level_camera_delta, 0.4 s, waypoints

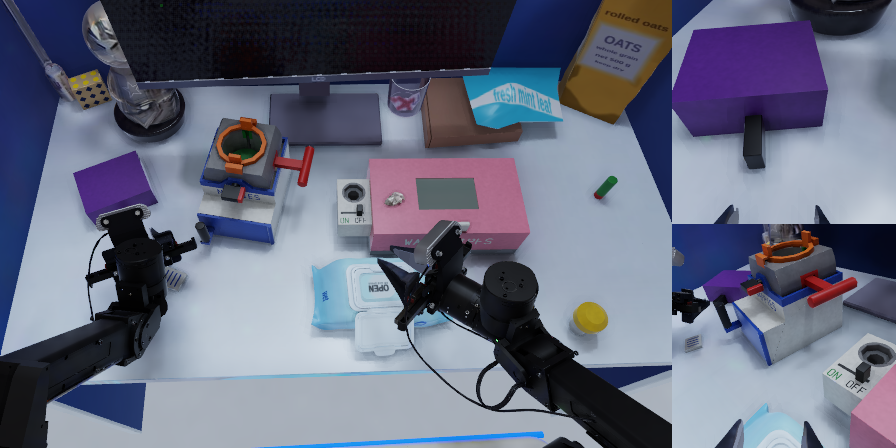R 95 685 305, -76 25 61, 65 20 73, 29. L -313 793 386, -34 47 81, 93 3 38, 38. Camera 851, 2 89 46, 100 -2 0

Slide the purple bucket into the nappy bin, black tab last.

R462501491504492506499 L485514495508492500501
